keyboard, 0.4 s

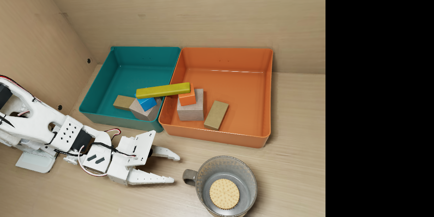R -76 345 110, 90 32 -29, -31 0 -95, 30. Camera 402, -20 82 54, 97 24 0

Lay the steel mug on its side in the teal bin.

> d2 f8 s1 l1
